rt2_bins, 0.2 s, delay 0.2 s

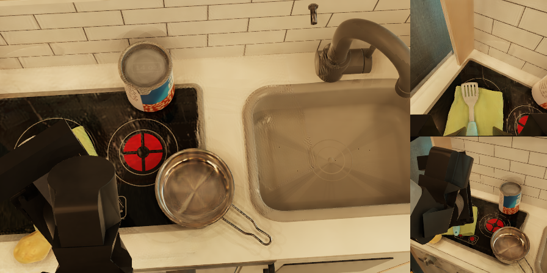R 351 47 69, 70 38 -61, 50 -87 3, 37. Camera 180 -101 811, 29 -2 -96, -7 -100 0

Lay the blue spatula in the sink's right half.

0 128 128 124 128 129 128 125
